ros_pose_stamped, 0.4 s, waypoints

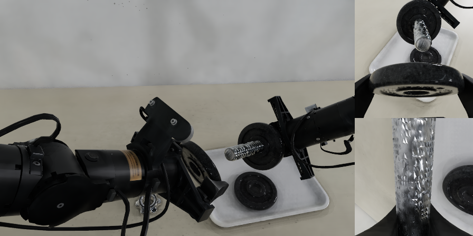R 352 -188 95, 30 61 -74, -79 -27 -55, 21. L 243 -42 172, 47 -67 -57, -81 -58 1, 94. Camera 7 -10 487, 75 0 -66, -2 -100 -2
right_pose: {position: {x: 0.3525, y: -0.1878, z: 0.0946}, orientation: {x: -0.797, y: 0.483, z: 0.032, w: 0.361}}
right_gripper: {position: 0.0210}
left_pose: {position: {x: 0.2434, y: -0.0415, z: 0.1723}, orientation: {x: 0.789, y: -0.402, z: 0.410, w: 0.219}}
left_gripper: {position: 0.0937}

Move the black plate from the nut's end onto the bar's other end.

right_pose: {position: {x: 0.3526, y: -0.1879, z: 0.0946}, orientation: {x: -0.797, y: 0.482, z: 0.031, w: 0.361}}
right_gripper: {position: 0.0000}
left_pose: {position: {x: 0.2622, y: -0.0870, z: 0.1648}, orientation: {x: 0.828, y: -0.437, z: 0.307, w: 0.170}}
left_gripper: {position: 0.0750}
